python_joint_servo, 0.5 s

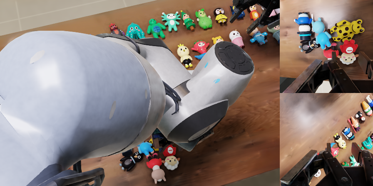R joints 2 -9 -18 -140 28 122 4, 441 -334 212, 2 46 -89, 59 71 38, 44. L joints -59 17 -2 -129 10 135 117, 258 -112 63, 2 22 -98, -9 -97 -22, 44. Camera -20 44 864, 47 -14 -87, -28 -96 0
right.servo_j([0.036, -0.156, -0.320, -2.440, 0.485, 2.132, 0.073])
right.gripper.move(0.044)
left.servo_j([-1.031, 0.292, -0.033, -2.254, 0.178, 2.354, 2.037])
left.gripper.move(0.044)

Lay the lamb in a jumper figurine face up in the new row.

left.servo_j([-1.017, 0.356, -0.031, -2.253, 0.182, 2.434, 2.061])
